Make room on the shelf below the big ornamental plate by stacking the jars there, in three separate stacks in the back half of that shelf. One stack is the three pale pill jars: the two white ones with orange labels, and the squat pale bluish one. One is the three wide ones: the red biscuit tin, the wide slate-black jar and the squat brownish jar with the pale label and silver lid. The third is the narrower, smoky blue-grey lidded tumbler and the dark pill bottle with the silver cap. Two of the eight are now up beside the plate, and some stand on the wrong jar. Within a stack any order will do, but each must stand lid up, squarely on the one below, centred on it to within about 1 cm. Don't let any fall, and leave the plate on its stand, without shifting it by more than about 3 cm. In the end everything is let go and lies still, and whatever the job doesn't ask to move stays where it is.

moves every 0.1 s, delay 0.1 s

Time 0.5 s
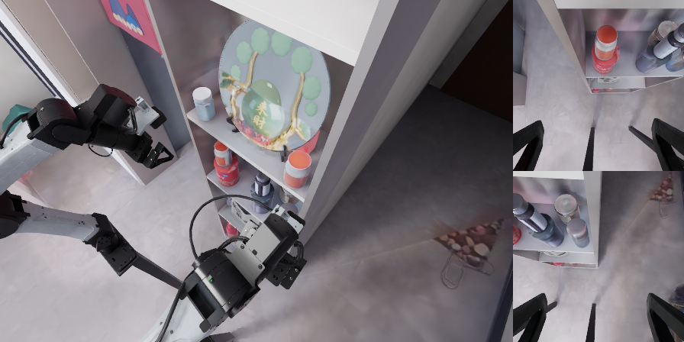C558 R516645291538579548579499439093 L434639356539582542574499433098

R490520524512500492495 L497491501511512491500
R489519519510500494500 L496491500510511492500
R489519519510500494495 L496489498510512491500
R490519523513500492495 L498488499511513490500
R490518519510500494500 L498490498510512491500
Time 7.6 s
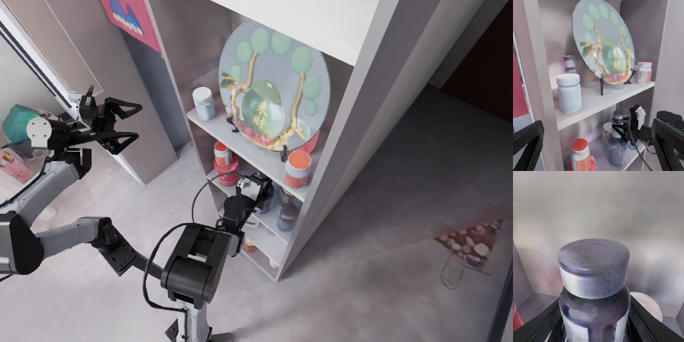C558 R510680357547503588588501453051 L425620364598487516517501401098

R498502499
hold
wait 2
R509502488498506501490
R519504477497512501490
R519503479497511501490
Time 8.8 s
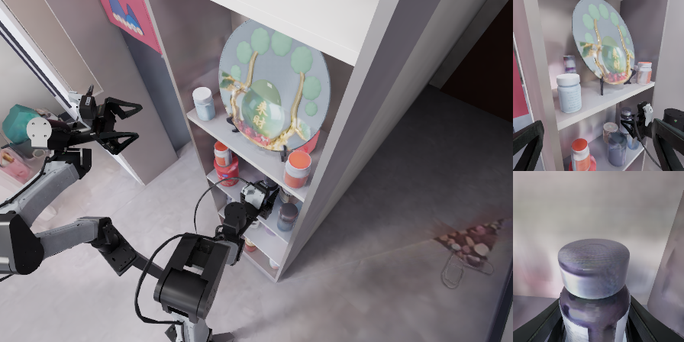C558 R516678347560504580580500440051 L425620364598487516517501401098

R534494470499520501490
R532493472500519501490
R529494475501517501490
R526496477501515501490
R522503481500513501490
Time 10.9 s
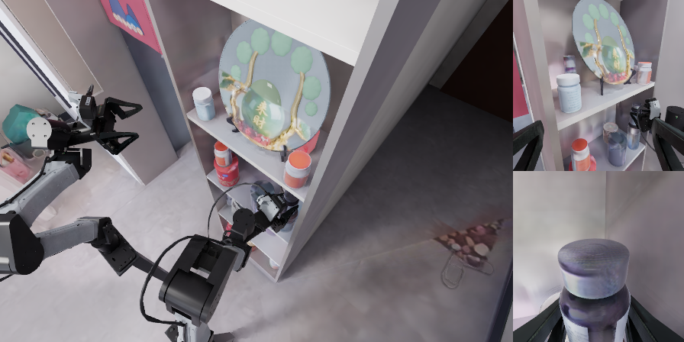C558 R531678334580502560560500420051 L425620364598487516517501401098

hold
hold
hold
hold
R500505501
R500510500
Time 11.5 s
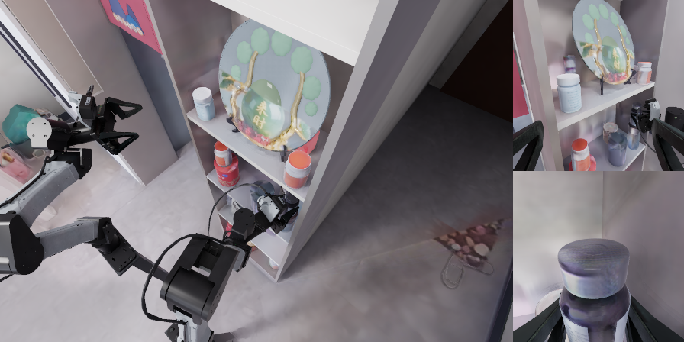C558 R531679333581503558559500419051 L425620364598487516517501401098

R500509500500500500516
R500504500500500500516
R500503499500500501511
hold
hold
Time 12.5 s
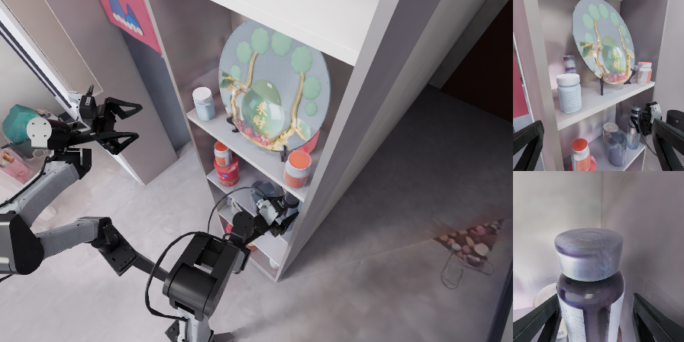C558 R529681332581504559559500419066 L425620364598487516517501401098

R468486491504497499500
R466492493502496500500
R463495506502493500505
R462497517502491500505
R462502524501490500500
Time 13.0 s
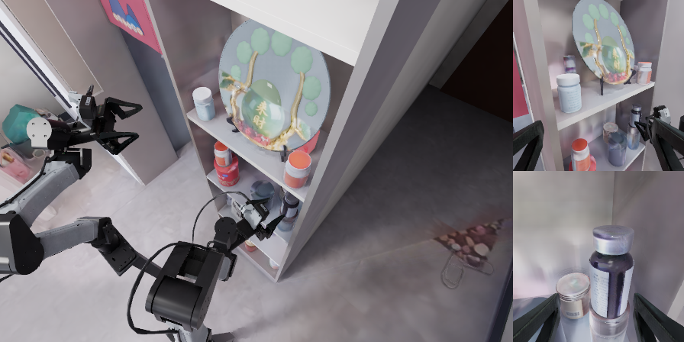C558 R517680330577504563563500423069 L425620364598487516517501401098

R461504527500488500505
R460504530499487500505
R459498533501486500500
R466495529502488501500
R465497529501487501505
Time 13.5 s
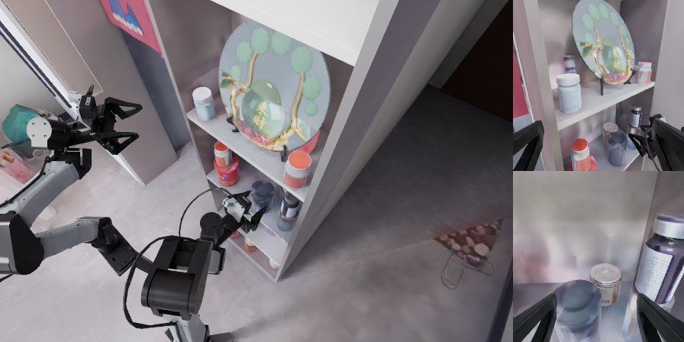C558 R503684338568506573573499432075 L425620364598487516517501401098

R462497531502486501505
R456497535502484500500
R453498536502483500505
R453497536502483501505
R453497535501484501500
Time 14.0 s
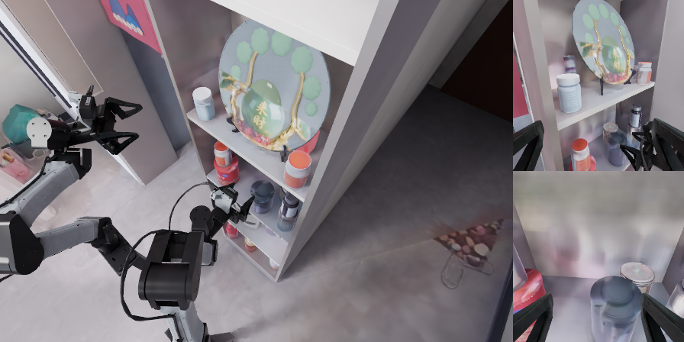C558 R491685348557507582582499443083 L425620364598487516517501401098

R452497535501483501500
R452496535502483501500
R454497534502484501500
R464496525502487500500
R468496523502488500500
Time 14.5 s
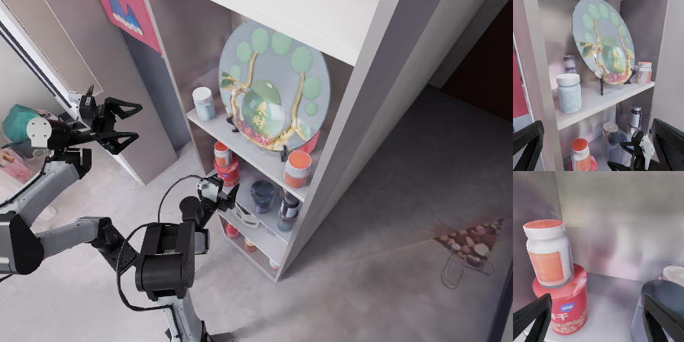C558 R477687358544508590590500456084 L425620364598487516517501401098

R471496523502489500500
R471495524502489500500
R472495521501490500500
R476495517501491500500
R480494517502493500500
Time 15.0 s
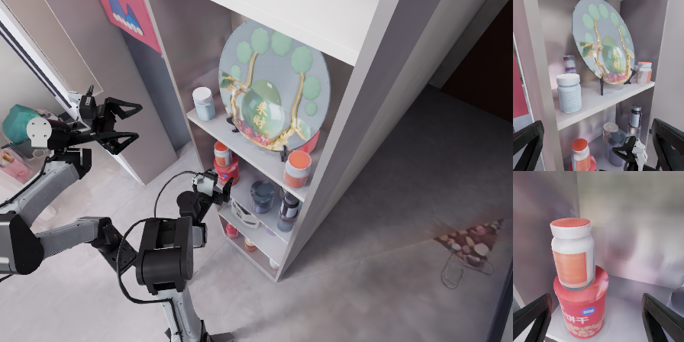C558 R472688364537509592593500463084 L425620364598487516517501401098

R483495517502494500500
R485496517502494500500
R486496516502494500500
R487495516502494500500
R489495515501495500500
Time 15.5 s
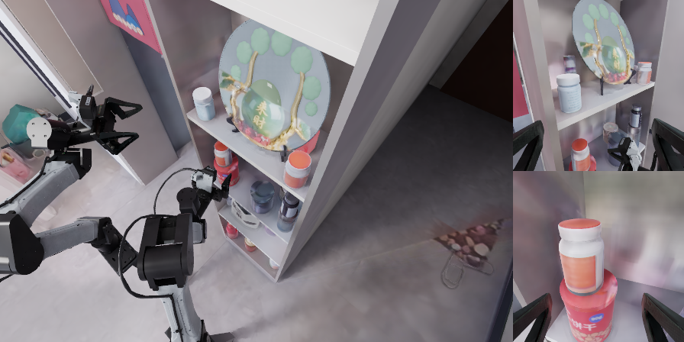C558 R470688368535508593594500465084 L425620364598487516517501401098

R489494512501495500500
R490494510502495500500
R490494509502495500500
R489494509502496500500
R490492508502496500500
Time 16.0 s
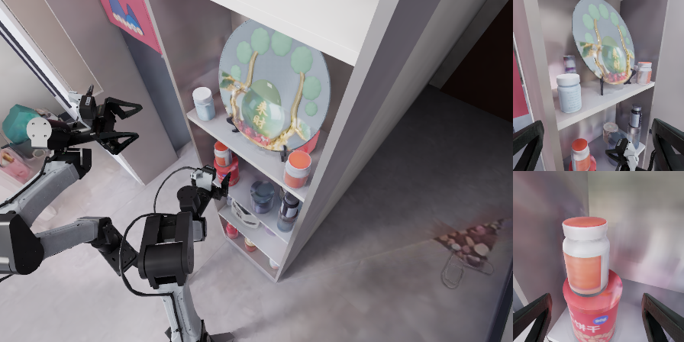C558 R469689369534509594594500466084 L425620364598487516517501401098

R490492508502496500500
R493495506502497499500
R494497504
R496499502
R497498501
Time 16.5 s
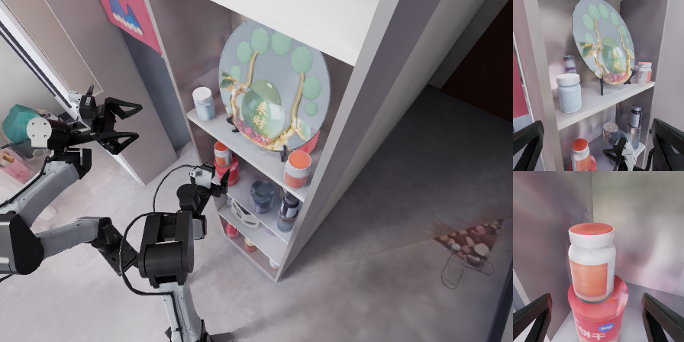C558 R468688371532508594595501468084 L425620364598487516517501401098

R497498501
R497498500
R498499500
hold
hold
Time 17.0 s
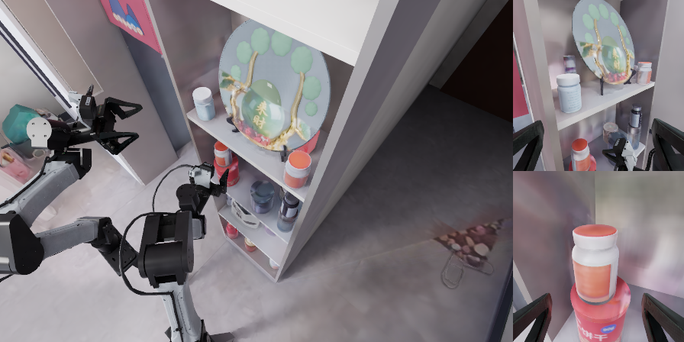C558 R468687372531507595595501469084 L425620364598487516517501401098

hold
R507501513
R513503527499501501500
R515503528
R518503526
R519502524
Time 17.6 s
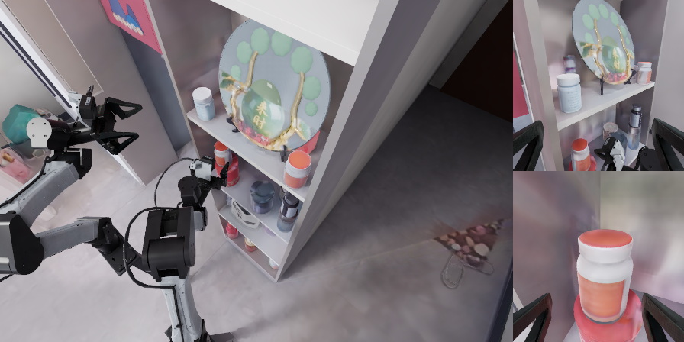C558 R468687379530507595595501470084 L425620364598487516517501401098

R515503517
R513503513
R513503513
R513503512
R513503509
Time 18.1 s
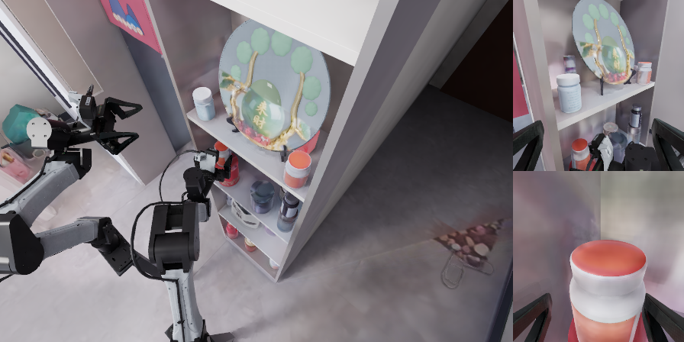C558 R470687387530507595595501470084 L425620364598487516517501401098

R512504505499501500462
R511504502499501500462
R510504500499501500482
R510504500499502500489
R510504500499502500489
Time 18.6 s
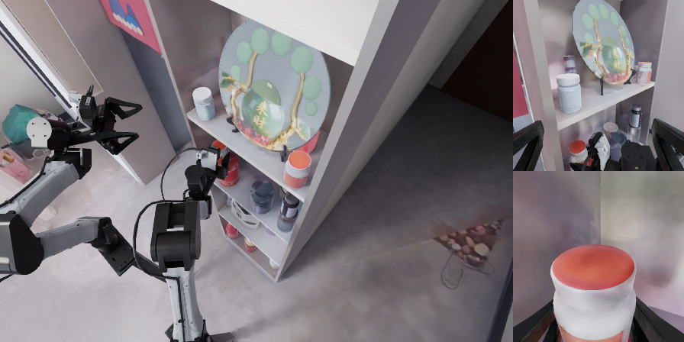C558 R471687389530506595595501470058 L425620364598487516517501401098

R510504500499502500489
R506493498
R501482497499500500490
R499481497
R499482497
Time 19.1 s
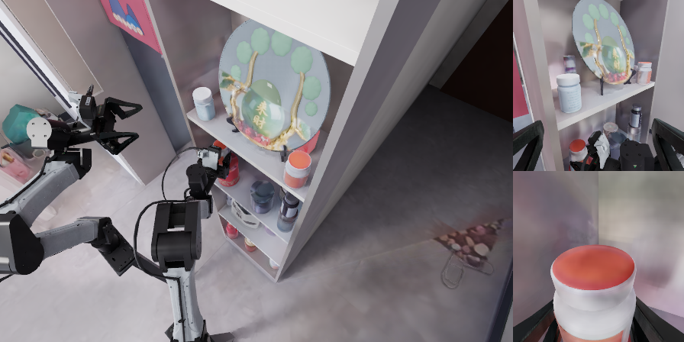C558 R472687389530508595595501470058 L425620364598487516517501401098

R499483497
R499483497
R499483497
R499483497
R499484497
R499485497
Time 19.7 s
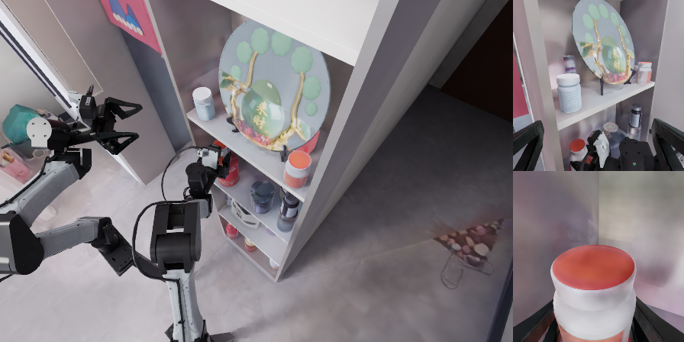C558 R472686389530509595595500470058 L425620364598487516517501401098

R499489497
R499496498
hold
R500502499
hold
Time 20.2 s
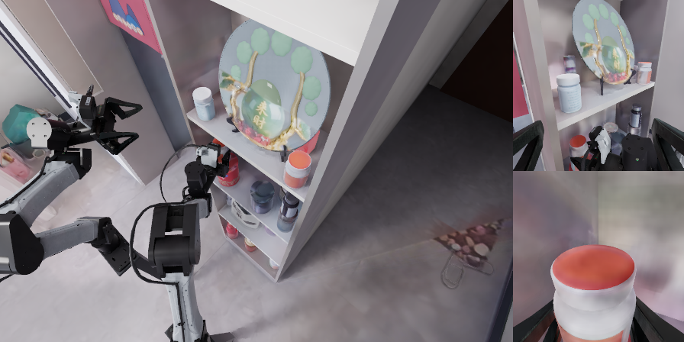C558 R472683388530507595595501470058 L425620364598487516517501401098

hold
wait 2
R491492492500501500490
R483485484
R476471473
R470461466
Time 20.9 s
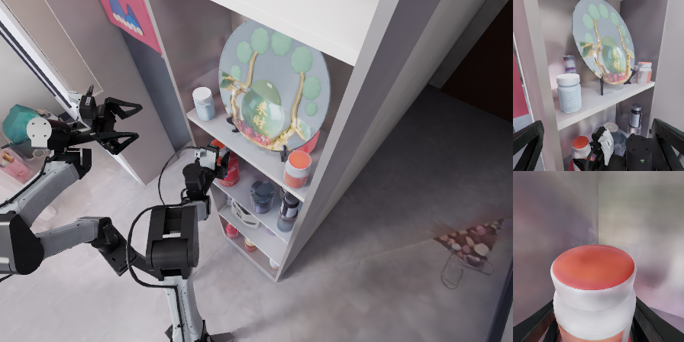C558 R469681385530508595595500470058 L425620364598487516517501401098

R471455464
R474454464501504501490
R479452467501504501490
R482448470501504502490
R488441478502504502490
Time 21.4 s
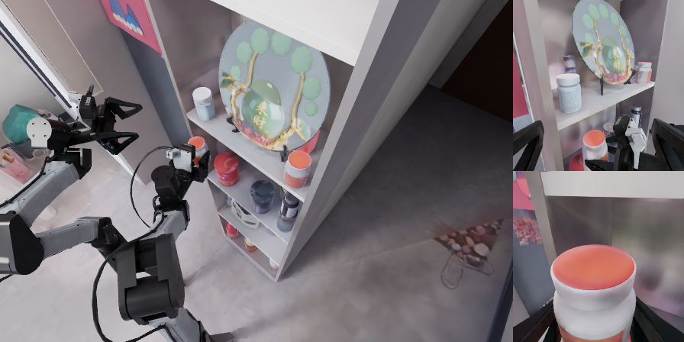C558 R456661371528508596596499472058 L425620364598487516517501401098

R492435484503504503490
R496426493505504503490
R498417497507504504490
R505416501507503504490
R510420503506502504490
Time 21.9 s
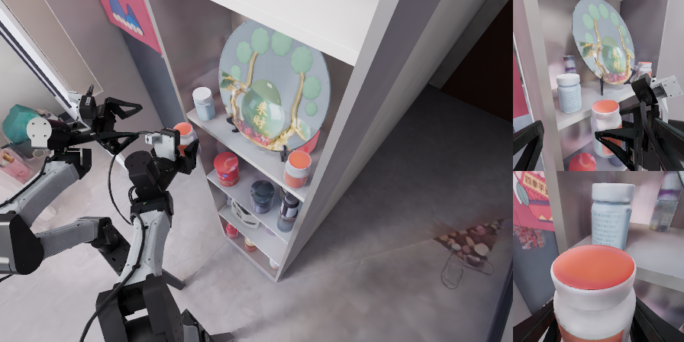C558 R454637365529510595596498471058 L425620364598487516517501401098

R510435512503502503490
R509447521500501502490
R511449528
R511453534
R515463542501501501490
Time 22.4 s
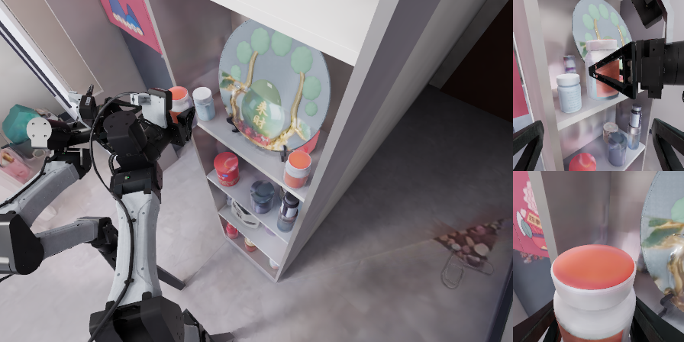C558 R457610369531509595595498469058 L425620364598487516517501401098

R518468547
R517484543
R512498536500500501490
R507505528
R505506523
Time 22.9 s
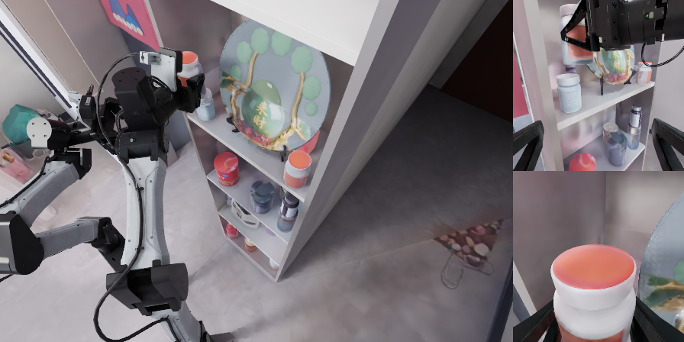C558 R463598382532507594595501468058 L425620364598487516517501401098

R505506519
R505510516500501500490
R504514514
R504519514
R504527514496501500490
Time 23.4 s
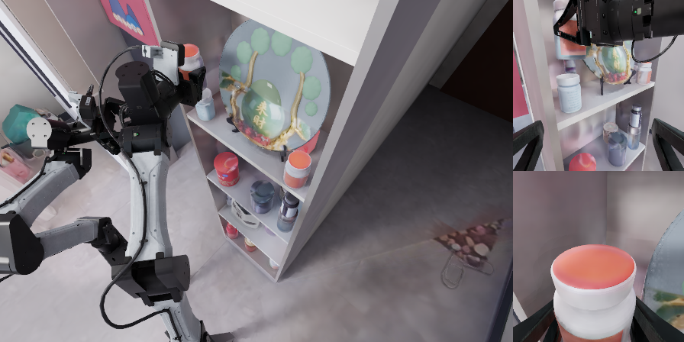C558 R464596385532504595595502468058 L425620364598487516517501401098

R504527513496501500490
R504520511497501500490
R504515509
R504512508
R504512508
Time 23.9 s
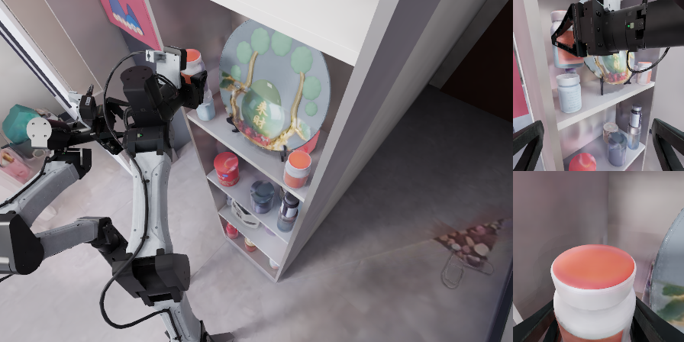C558 R464599386532505595595502468058 L425620364598487516517501401098

R504512508
R504512508
R502512508
R500510506
R499505503
hold
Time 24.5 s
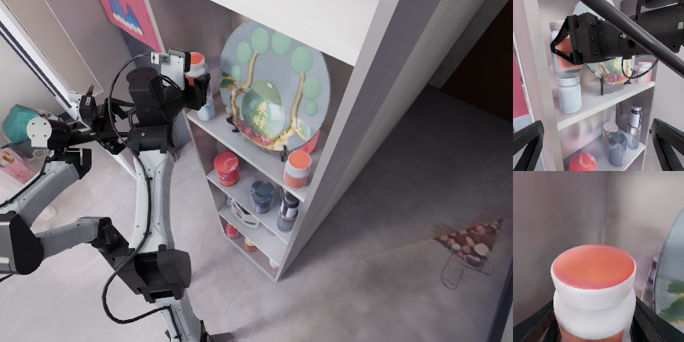C558 R465603388533507594594501467058 L425620364598487516517501401098

R499498499
R500498499
R500498499
R500498499
R499498499
R500498499
R500498499
R500498500
R500498499
R500498499
hold
R500498499
R500498499
R500498499
hold
R501492493503500500490 L499512500499499502500
R502486487505500501490 L498525500499499504500
R502489487503500501518 L497538499501499506500
R501488488502500500518 L497544498504500507500
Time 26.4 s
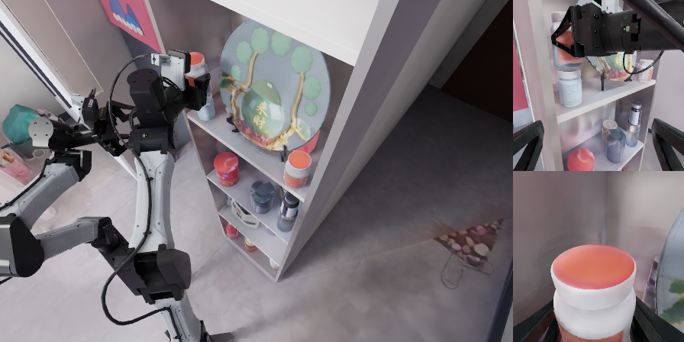C558 R465603388532505594595502467061 L425625364598490518518497402098

R501488490502500500512 L497542497505500508500
R497494489 L498542498505501508500
R492500487 L498541499508501508500
R488501485 L498544501508501508500
R489500486 L498534500507501506500
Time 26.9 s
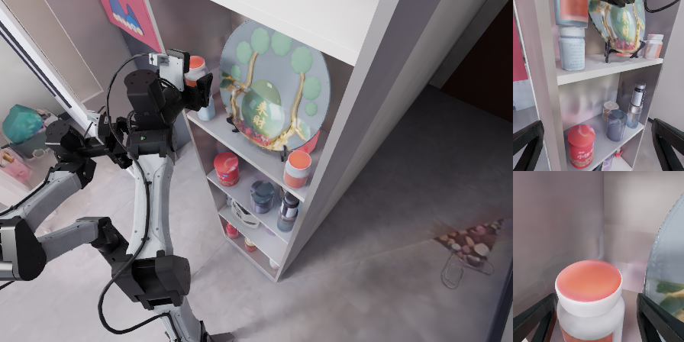C558 R466600385532503595595503468075 L424642365598499520520494402098

R489499484 L498534501507502506500
R491501482498502500500 L497539502505502506500
R493502479 L497544502504502507500
R494502482 L498536501505502505500
R495507481 L498535501507502506500
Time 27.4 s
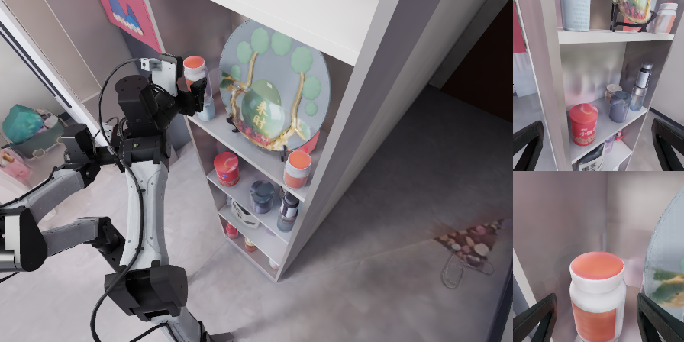C558 R462600381531504595595503468075 L422657367598507521521493403098

R496512481498503500500 L497538501506502506500
R496516479497503500500 L496544503504501507500
R496512482498502500500 L497534503506501506500
R500520481498503500500 L498531501506501505500
R503530479498505500500 L498531500505502505500
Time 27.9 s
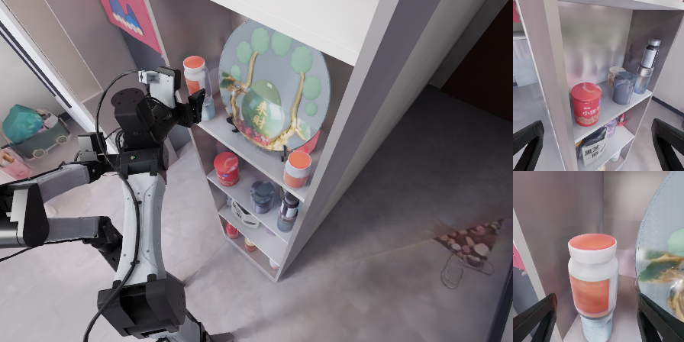C558 R462604375533505594594503467075 L421672368597515521521496402098

R504541477496506500500 L498535499503502505500
R502532482496505500500 L498524499503502503500
R503532483496505500508 L499517498504502502500
R506532481498505500508 L499514496502502501500
R508540478497506500500 L499516496
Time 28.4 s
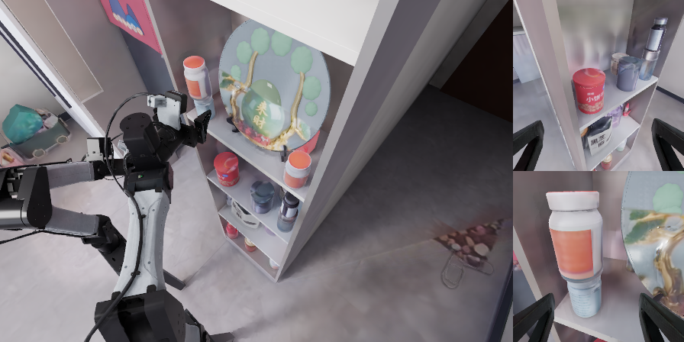C558 R464616369537506593593503463081 L420681369596520520521500402098

R506532483496505500500 L500513496
R509534484496505500500 L500509496
R512535483497506501500 L501504496
R517541480497507501500 L501503496
R515534483497507500500 L501503496
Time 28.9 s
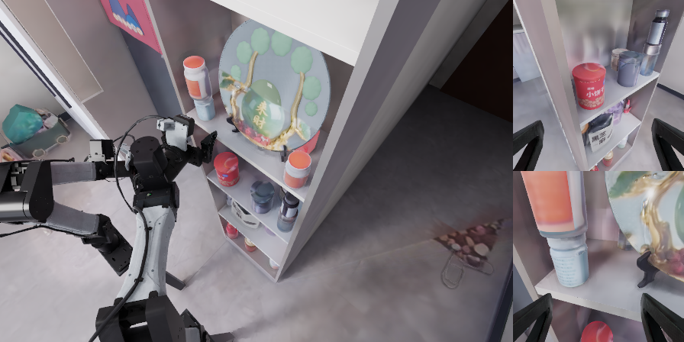C558 R466629363540508591592503460082 L420684370596521520520501402098

R517535483496507500508 L501503495
R518537482497507500508 L501502496
R519542480496507501500 L501500497
R516536484496506500500 L501498498
R516535484496506500500 L501498498
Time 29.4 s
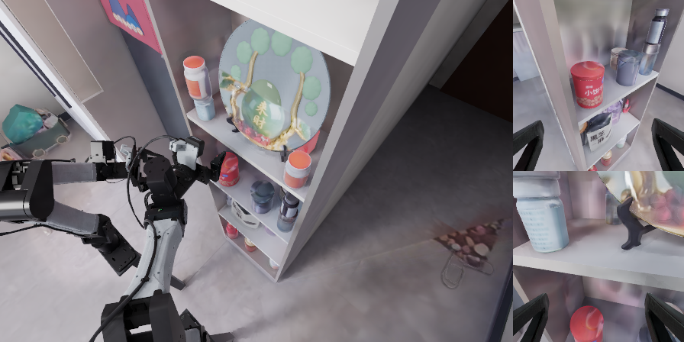C558 R471643358544511589590503456090 L420685369596521520520500402098

R516537483497506500500 L500498499
R518545481496507500500
R515537484496506500500
R515539485495506500508
R516544485495506500508
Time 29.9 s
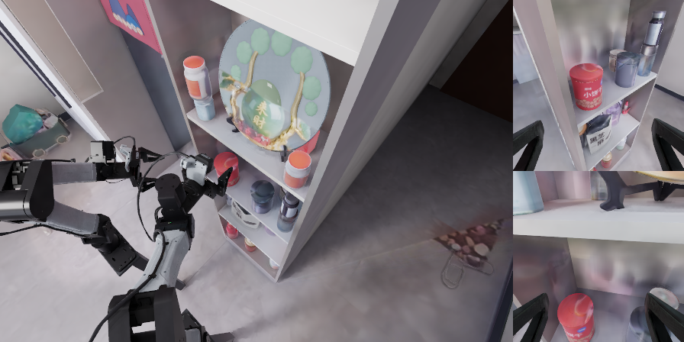C558 R475654353547512588588504452092 L420685368596519519519501402098

R518554483493506500500
R515549487492505500500
R514550486492505500500
R515548486494505500500
R517557483492505500500
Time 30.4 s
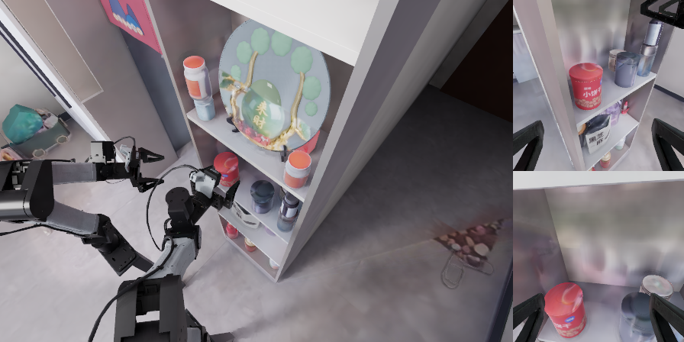C558 R480666349550512586586505449097 L420685368596519519519500402098

R514550485491504500500
R513548485492504500500
R513547485494504500500
R515556483492504501500
R512550484491503500500
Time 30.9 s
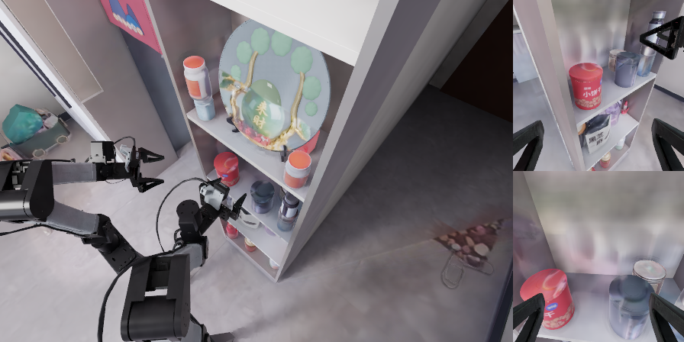C558 R485680345554514583583505445097 L420685368596519519519500402098

R512546485492502501500
R512547485494502501500
R515555482492503501500
R510549484491502501500
R508544487491501501500
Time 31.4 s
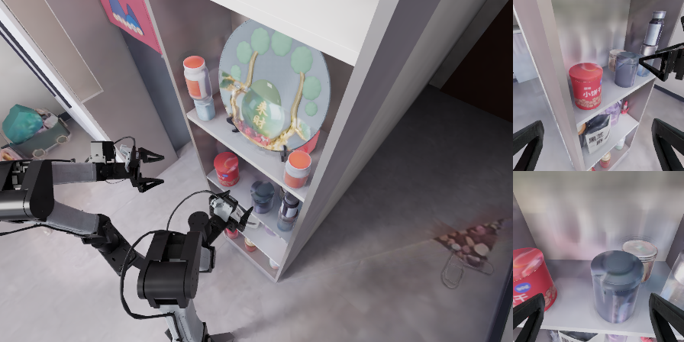C558 R490695341557517580581504442097 L420685368596519519519500402098

R507539490493500501500
R507542490493500501500
R506538491493500501500
R504532492493499501500
R503524494495499501500
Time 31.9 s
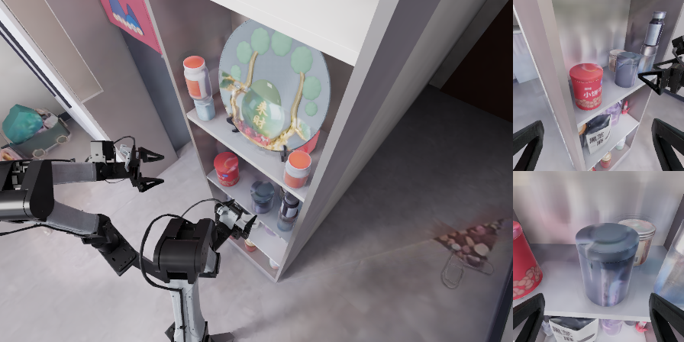C558 R493707339557521579581503441097 L420685368596519519519500402098

R504519496496500500500
R505518498496500500500
R506517499496501500500
R507515500496501500500
R507514501497501500500
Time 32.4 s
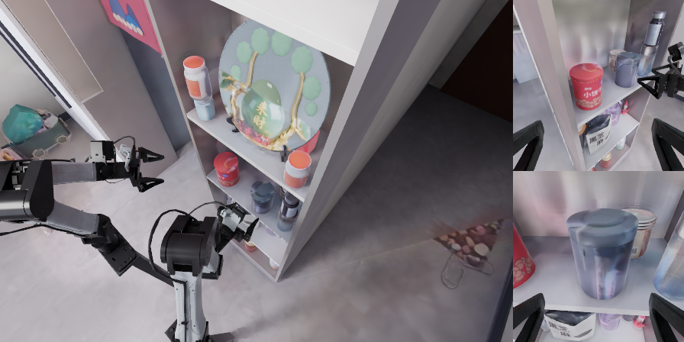C558 R495712339557523579581502441097 L420685368596519519519500402098

R507514500497500500500
R504513499497500500500
R502511498496500500500
R501509499497500499500
R501508499497500499500
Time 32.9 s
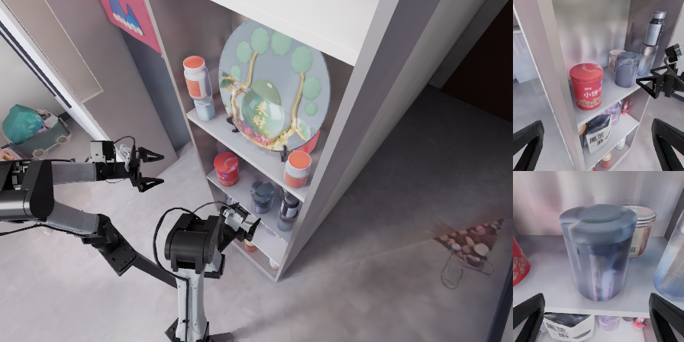C558 R496713340558523579580503440097 L420685368596519519519500402098

R501509498497500499500
R501509497497500499500
R501508498497500499500
R501504499
hold
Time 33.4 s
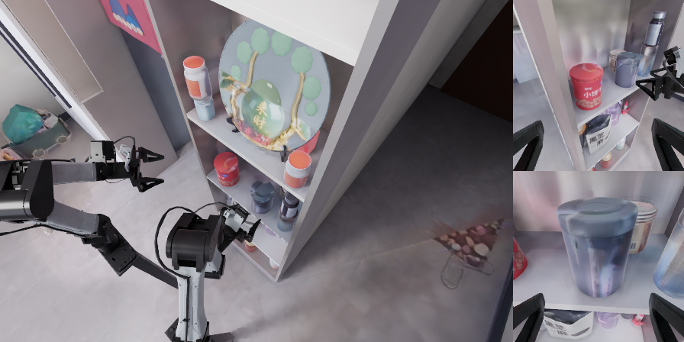C558 R496715339558524578580502440097 L420685368596519519519500402098

hold
hold
R509503511
R518505523498500501500
R522506527
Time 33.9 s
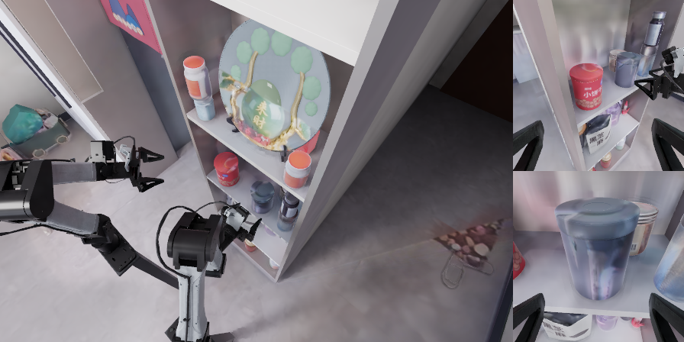C558 R498716341558525577580500440097 L420685368596519519519500402098

R520502528
R517501528
R511501520
R508500517
R507502515
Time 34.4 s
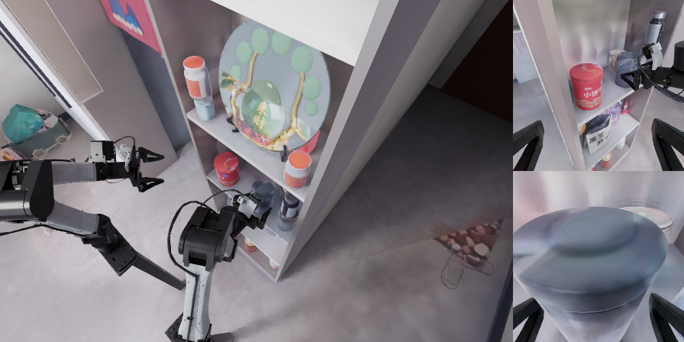C558 R507716352559525577579501439097 L420685368596519519519500402098

R507502514
R506500511
R502501506500499500473
R500502503500499500473
R499503501499499500485
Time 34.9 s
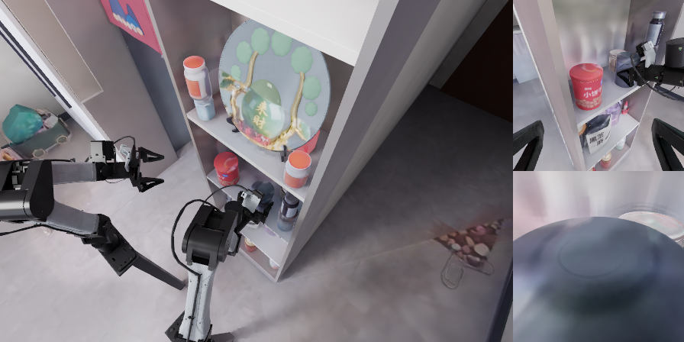C558 R510716356558525577580501440086 L420685368596519519519500402098

R499503501499500500485
R499503501500500500485
R498490500
R497477499501500500490
R497477499
R497479499
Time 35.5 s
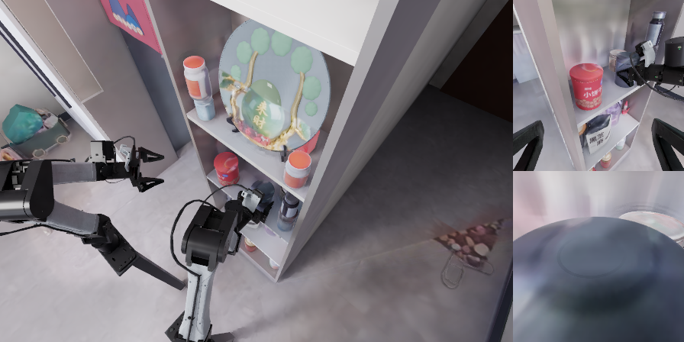C558 R510716356558527577580500440086 L420685368596519519519500402098

R497479500504499499490
R497479500504499499490
R497479500504499499490
R497479500504500499490
R498480502504500499490
R499483503504500499490
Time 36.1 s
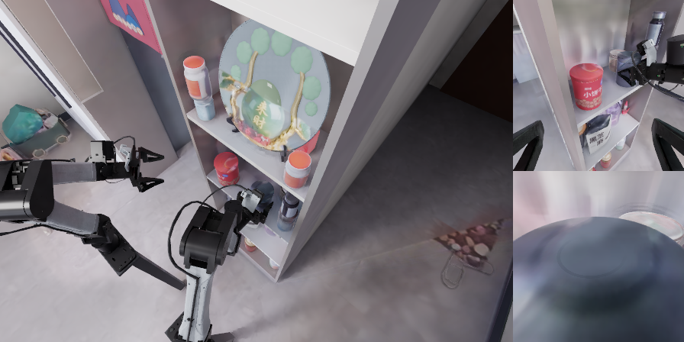C558 R509714356557527577580500441086 L420685368596519519519500402098

R500490501
R500498500
hold
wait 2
R491490506500497500490
R481479511500493500490
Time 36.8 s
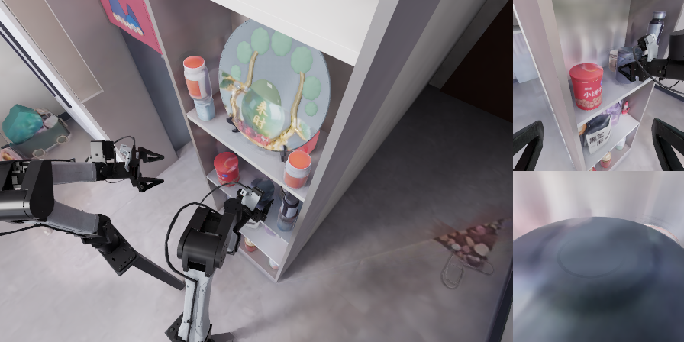C558 R509711356557525578581501441086 L420685368596519519519500402098

R474458520502489500490
R470441527505486499490
R470433531506484499490
R470430534506484499490
R466434537506483499490
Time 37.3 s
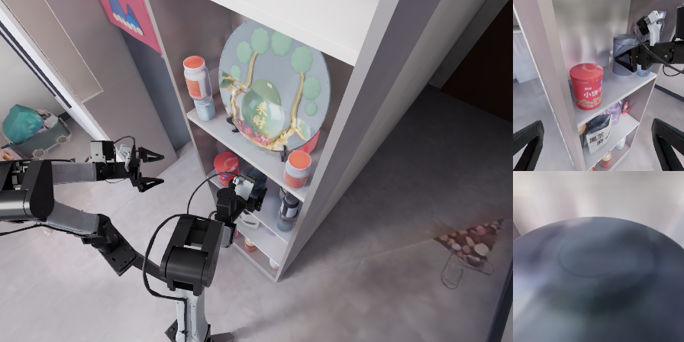C558 R502696362548527583587500450086 L420685368596519519519500402098

R461437538506482499490
R458461539504482499490
R458482538501484500490
R461499536498485500490
R463503535499487500490
